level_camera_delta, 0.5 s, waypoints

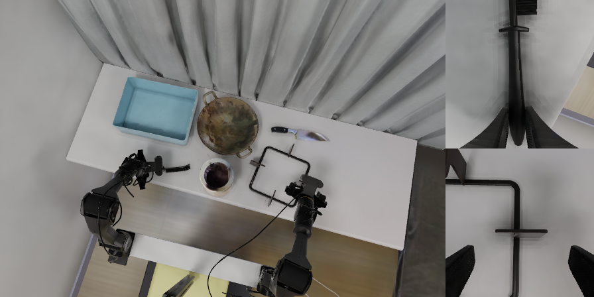R 326 1384 215, 22 83 51, 92 -1 -39, 91. L -332 1470 309, -2 99 14, 9 14 -99, 15. Camera 1484, 0 96 27, 100 0 0

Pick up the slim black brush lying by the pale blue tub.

R500500500500500500499 L508503492500501500485
